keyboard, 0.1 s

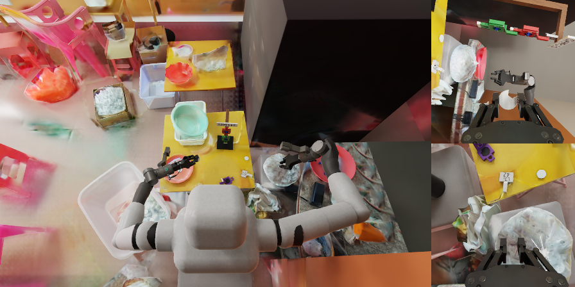R 366 1199 484, -53 85 5, 23 9 97, 16. L -102 1159 504, 91 4 42, -2 -99 16, 27. Camera 1414, 0 89 46, 100 0 0

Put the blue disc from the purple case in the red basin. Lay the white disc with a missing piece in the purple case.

R> a26 r3 k1 j5 L> d2 r1 s1 x5
